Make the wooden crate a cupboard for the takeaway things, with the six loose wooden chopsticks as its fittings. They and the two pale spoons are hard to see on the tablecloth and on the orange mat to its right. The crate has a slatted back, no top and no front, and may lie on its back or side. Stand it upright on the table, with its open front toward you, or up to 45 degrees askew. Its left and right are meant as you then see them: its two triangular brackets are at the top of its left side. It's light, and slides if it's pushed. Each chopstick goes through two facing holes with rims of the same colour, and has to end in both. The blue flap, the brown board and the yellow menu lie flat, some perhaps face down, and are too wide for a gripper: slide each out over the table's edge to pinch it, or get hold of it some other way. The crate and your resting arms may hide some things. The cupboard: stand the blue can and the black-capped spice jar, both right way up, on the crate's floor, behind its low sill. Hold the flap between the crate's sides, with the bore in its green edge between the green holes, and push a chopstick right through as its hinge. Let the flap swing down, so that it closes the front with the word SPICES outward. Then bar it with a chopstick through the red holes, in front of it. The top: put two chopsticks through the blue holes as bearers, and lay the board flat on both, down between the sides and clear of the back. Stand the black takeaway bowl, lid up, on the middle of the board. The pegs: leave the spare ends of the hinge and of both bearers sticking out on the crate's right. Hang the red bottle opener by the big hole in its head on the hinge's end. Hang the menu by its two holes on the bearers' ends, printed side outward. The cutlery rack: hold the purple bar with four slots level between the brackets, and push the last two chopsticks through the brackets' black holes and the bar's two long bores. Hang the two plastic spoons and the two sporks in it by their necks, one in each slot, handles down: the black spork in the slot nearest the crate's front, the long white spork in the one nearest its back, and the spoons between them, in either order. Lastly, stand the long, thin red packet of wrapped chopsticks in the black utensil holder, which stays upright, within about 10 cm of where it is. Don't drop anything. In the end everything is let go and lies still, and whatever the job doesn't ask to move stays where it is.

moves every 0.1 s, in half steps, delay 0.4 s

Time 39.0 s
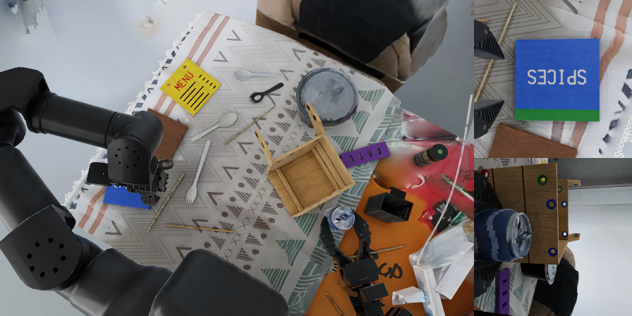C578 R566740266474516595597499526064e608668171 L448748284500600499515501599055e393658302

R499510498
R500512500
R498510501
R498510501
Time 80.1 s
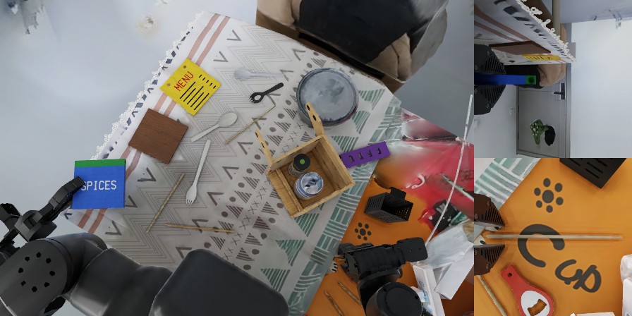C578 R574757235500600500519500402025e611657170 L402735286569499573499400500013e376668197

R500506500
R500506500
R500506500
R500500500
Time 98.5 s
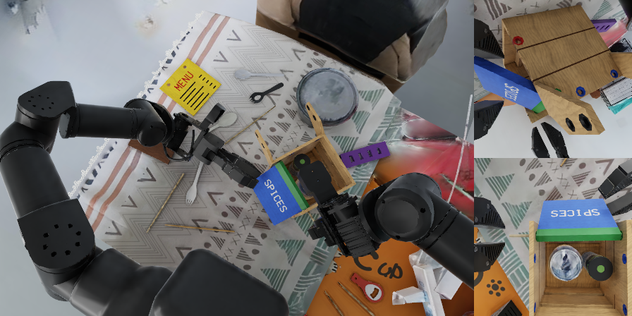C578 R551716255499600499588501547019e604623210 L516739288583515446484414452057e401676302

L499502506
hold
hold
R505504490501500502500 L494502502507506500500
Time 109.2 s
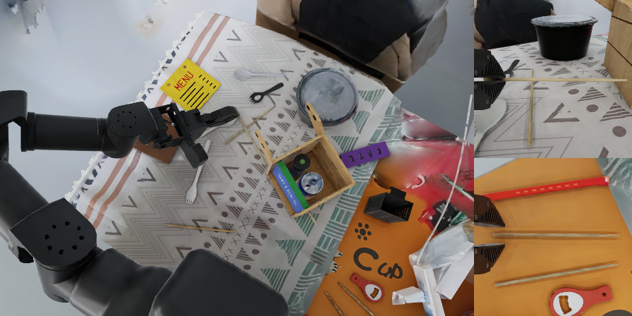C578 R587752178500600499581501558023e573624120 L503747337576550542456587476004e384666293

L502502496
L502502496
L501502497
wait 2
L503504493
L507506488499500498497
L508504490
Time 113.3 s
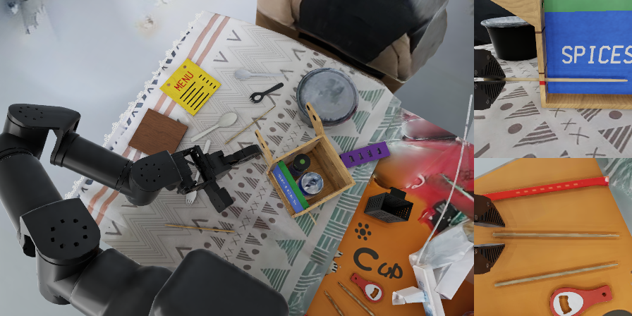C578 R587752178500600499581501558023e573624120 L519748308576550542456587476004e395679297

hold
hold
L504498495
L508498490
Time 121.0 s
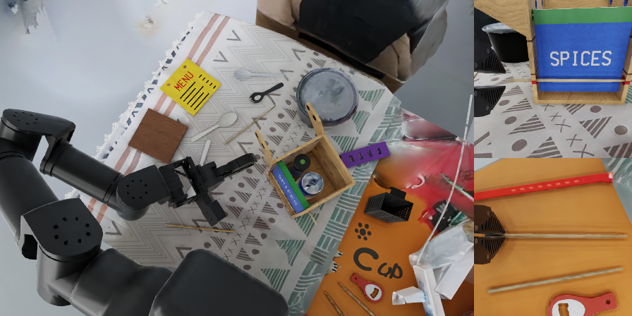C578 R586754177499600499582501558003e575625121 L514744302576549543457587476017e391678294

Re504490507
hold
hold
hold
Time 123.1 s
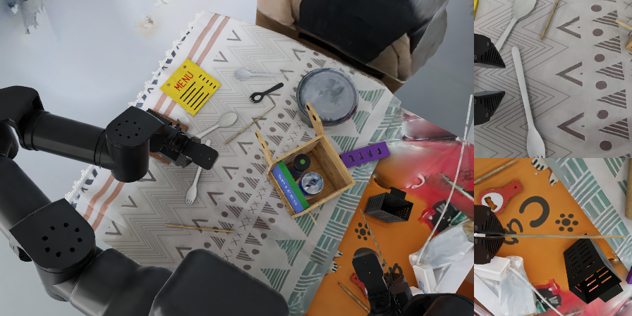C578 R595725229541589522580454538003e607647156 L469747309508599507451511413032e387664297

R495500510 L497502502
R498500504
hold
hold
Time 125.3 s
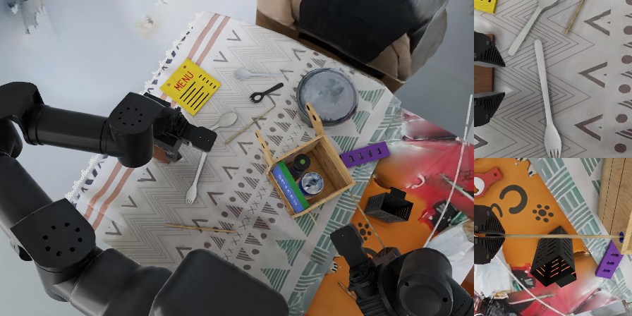C578 R590722240543587523576451542003e612642178 L464748310500600500456500410034e388665297

hold
R498500504
R495500510
R490500521
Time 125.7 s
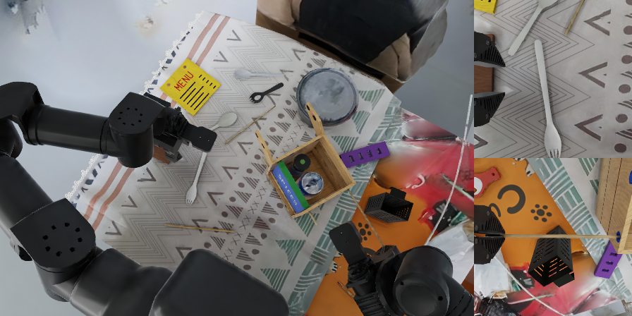C578 R590722241544587523576450542003e612639180 L464748310500600500456500410034e388665297

R485500529
R479500537e491464560
R476500544e487458568
R480498546
R479500545
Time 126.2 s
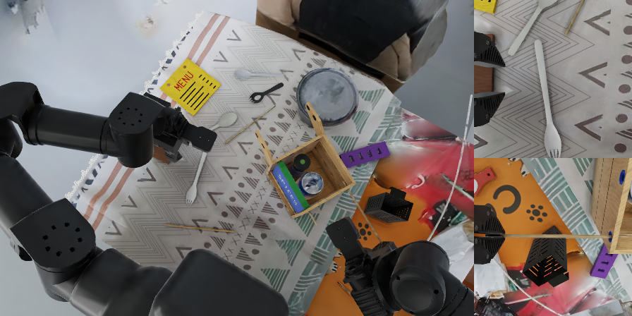C578 R588721245544587523576450542003e612637186 L464748310500600500456500410034e388665297

R477500546
R474502545
R474502545e474472560
R474502545e470468557
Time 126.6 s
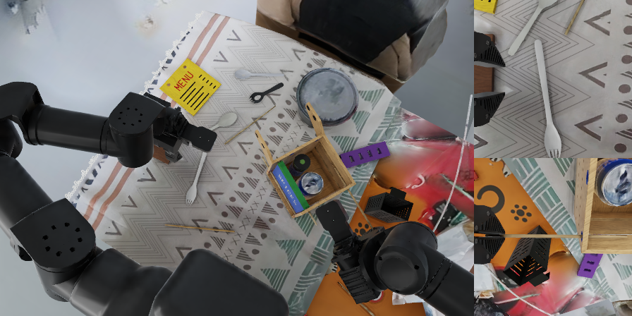C578 R583721254544587523576450542003e609631198 L464748310500600500456500410034e388665297

R481498541
R482498535
R486500526
R491502515
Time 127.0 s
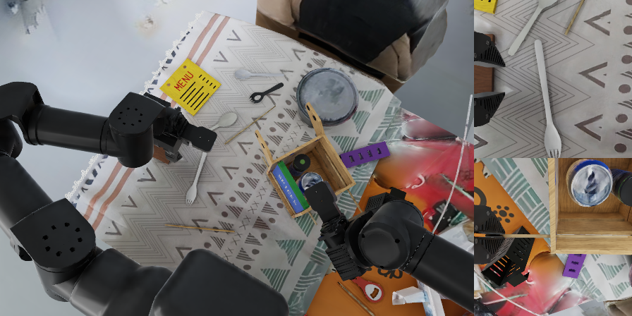C578 R578722263544587523576451542003e605628209 L464748310500600500456500410034e388665297

R495502508
Re495492503
Re497492502
hold
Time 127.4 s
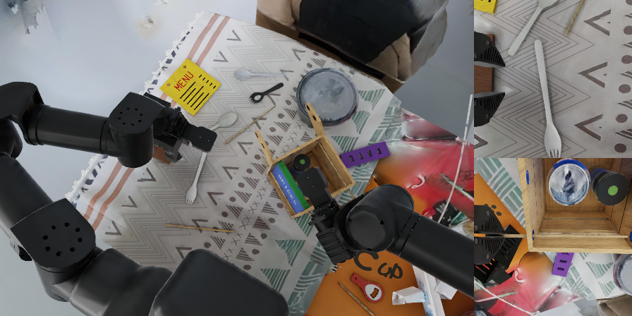C578 R576721268544587523576450542003e601625216 L464748310500600500456500410034e388665297

hold
hold
hold
R498500504
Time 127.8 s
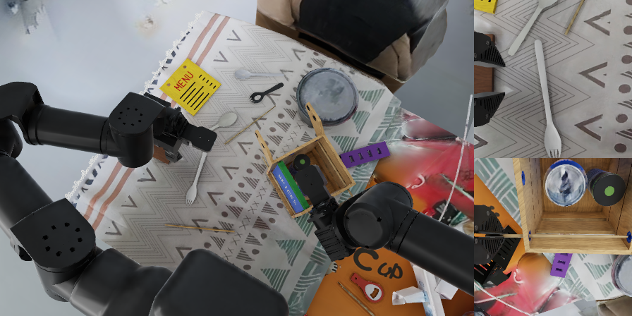C578 R575722269544587523576450542003e601624217 L464748310500600500456500410034e388665297

R494498506
R496498505
hold
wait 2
R499500503503502501497
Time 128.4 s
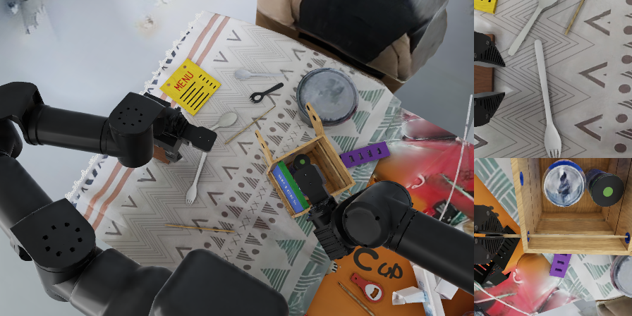C578 R575722269544587523576450542003e600624217 L464748310500600500456500410034e388665297

R499500506
R497500507
R495498510
R493498512e487488513
R494500513e487486513
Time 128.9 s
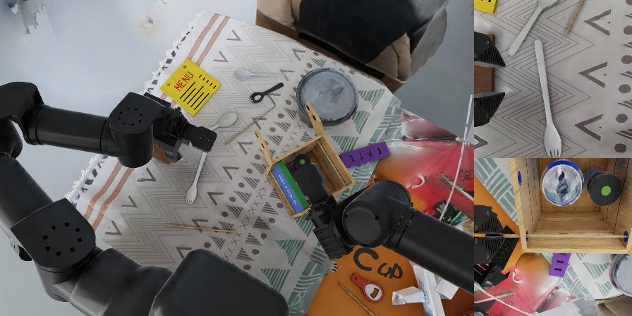C578 R574722270544587523576450541003e600624218 L464748310500600500456500410034e388665297

R496498512
R496498512
R498500508
R498500504
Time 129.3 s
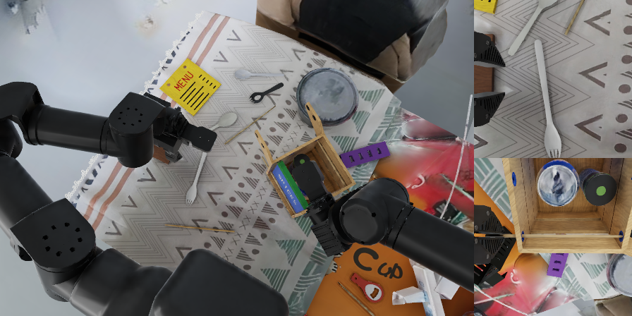C578 R573722272544587523576450541003e599623219 L464748310500600500456500410034e388665297

hold
hold
hold
hold
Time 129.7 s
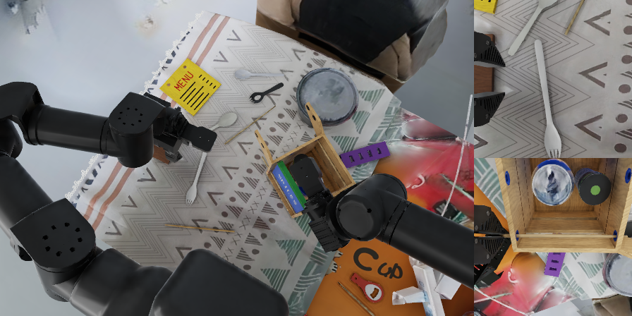C578 R573722273544587523576450541003e597622221 L464748310500600500456500410034e388665297

R501498502500502500514
R501498502500502500505
R500500500500500500514
R499502498500500500510
R502500499500500500510
R501500497500500500505
R495486489
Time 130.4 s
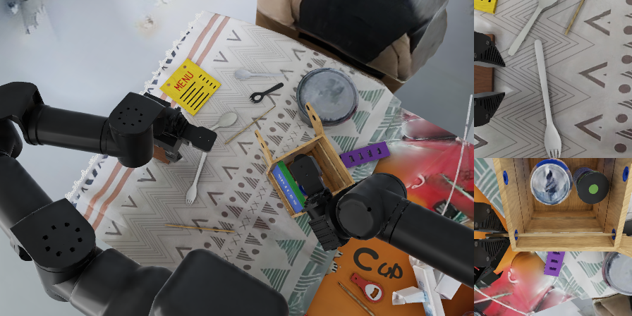C578 R573721273544587523577450541010e597622221 L464748310500600500456500410034e388665297

R490470478
R494466473
R499470469
R503480475e499474479
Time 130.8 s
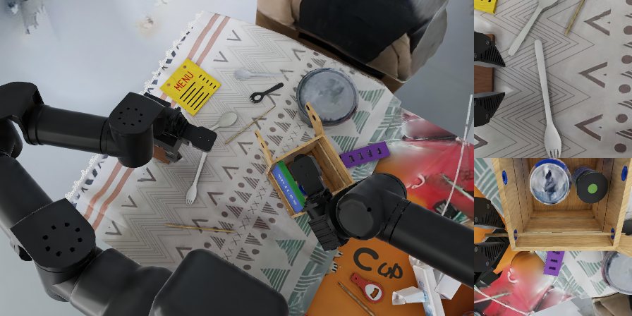C578 R572721272544587523577450540019e598621220 L464748310500600500456500410034e388665297

R502488484e494476487
R505494492
R501500494
R501502494
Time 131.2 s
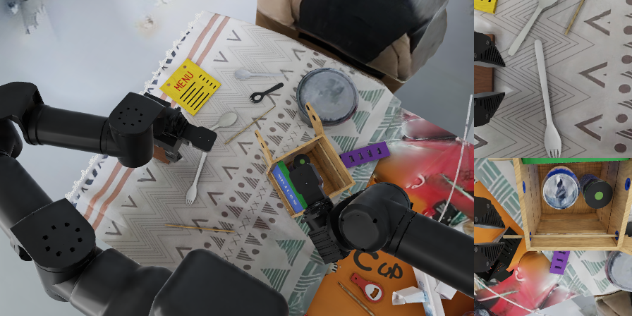C578 R571715267543587523577451540019e598617216 L464748310500600500456500410034e388665297

R501502494
R502502496
hold
hold
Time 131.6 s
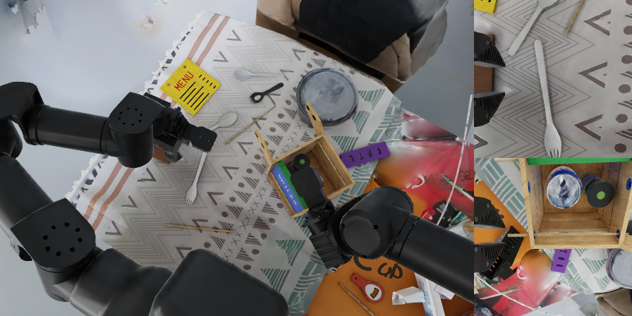C578 R571714266544587524577450540019e598615214 L464748310500600500456500410034e388665297

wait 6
R501502487499498506500
R504504476498496511500
R512506449496492527500
R518508429495490539500
R527508409494490549500
R527510399493486555500
R532514396494488549500
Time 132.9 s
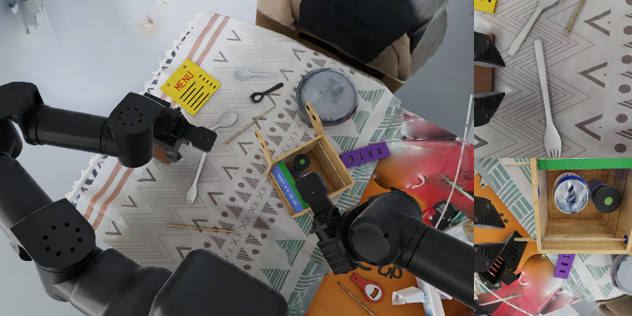C578 R572716261534591523579459545019e603620203 L464748310500600500456500410034e388665297

R538522382493488545500e452634279
R549534363488486536500e416628264
R559542338483486533500e381598253
R570552310480484520500e356558255
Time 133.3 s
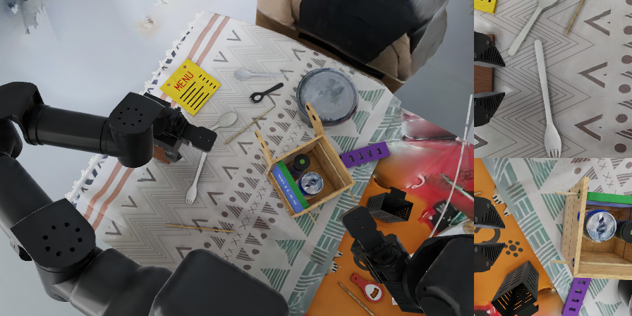C578 R576718245502598520583488555019e610635172 L464748310500600500456500410034e388665297

R582562280474480507500e339512266
R594576251467476490500e331466290
R601590232460474476500e337426326
R594596237457474471500e360404372
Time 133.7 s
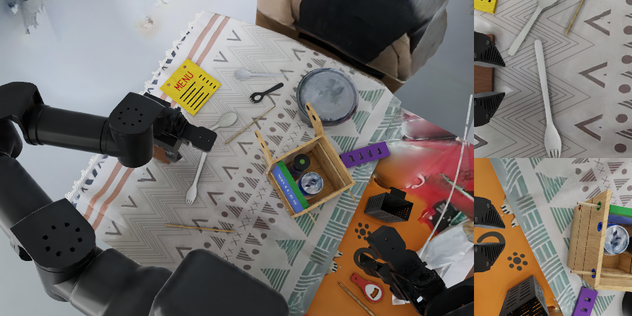C578 R581724238485597522581499559019e603646148 L464748310500600500456500410034e388665297

R574592269461478473500e395402423
R538578349474490486500e454436473
R514562426490496495500
R505548471
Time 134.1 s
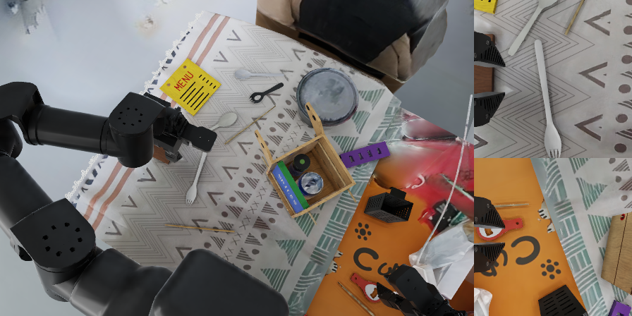C578 R596735210493599512573497569019e587646126 L464748310500600500456500410034e388665297

R497538488
R497526499
R499516498
R499508498
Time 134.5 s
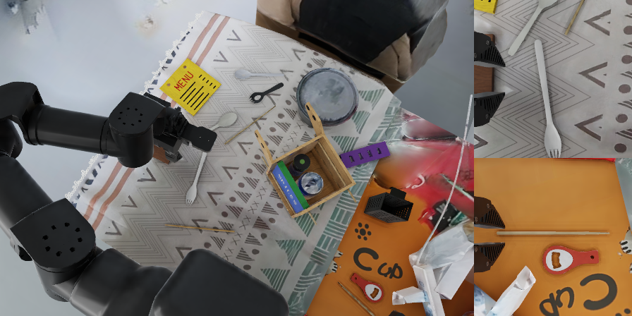C578 R602748189500600500570500572019e578636119 L464748310500600500456500410034e388665297

R499504498
hold
hold
hold
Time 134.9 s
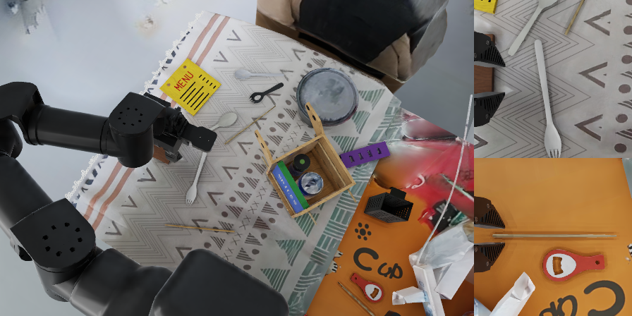C578 R602752189500600500569500572019e579637120 L464748310500600500456500410034e388665297

R502506499
R503512501
R503514501498498501500
R500512500
R500510500
R499512498
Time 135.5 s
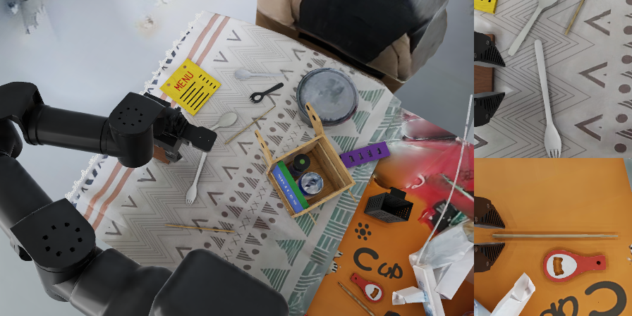C578 R602753189500600500569500572019e580637121 L464748310500600500456500410034e388665297

R500512500
R498512501
R500510500
R500508500
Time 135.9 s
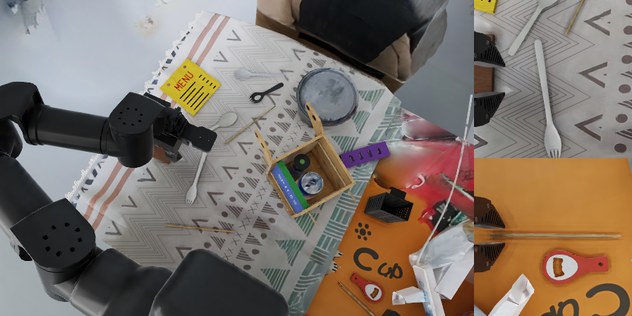C578 R602755189500600499569501573019e582638122 L464748310500600500456500410034e388665297

R500506500
R500506500
R500506500
R500506500
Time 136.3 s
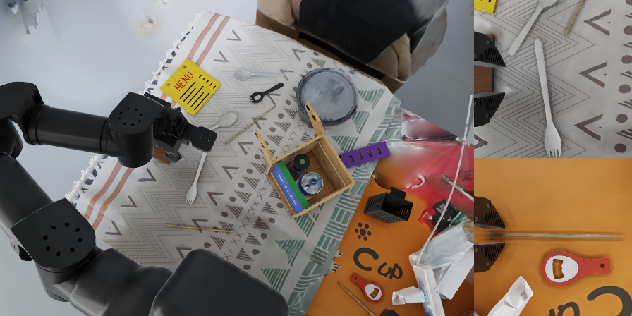C578 R602757189499600499569501573019e583639123 L464748310500600500456500410034e388665297

R500500500
hold
R500498500
R500496500
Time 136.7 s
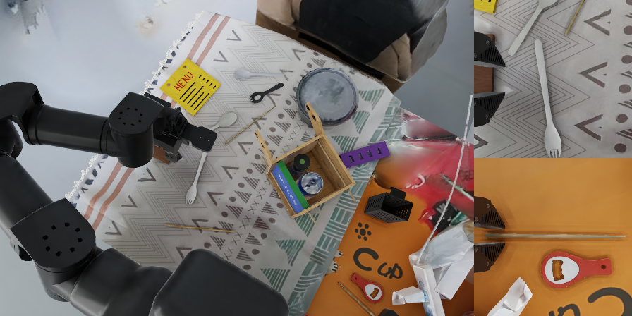C578 R602758189499600499569501573019e583639123 L464748310500600500456500410034e388665297

hold
R500498500500500500480
R498498501500500500480
R498498501500500500487
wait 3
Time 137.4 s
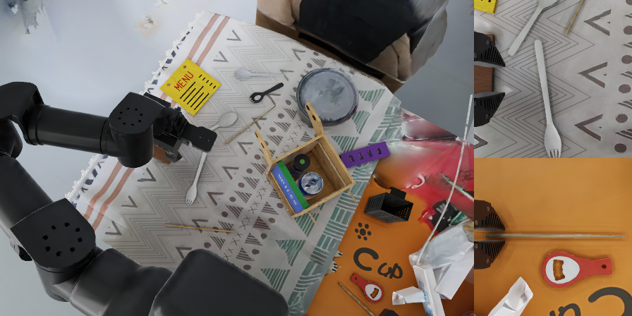C578 R602758189500600499569501573003e583639123 L464748310500600500456500410034e388665297

R500480500
R500462500
R501436502
R501420502
R505446504
R506482506e494486499
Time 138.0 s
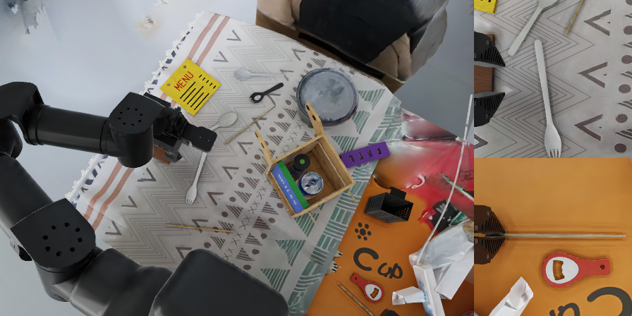C578 R602754189499600499569501572003e581638121 L464748310500600500456500410034e388665297

R498498504e505492504
R498500501
hold
hold
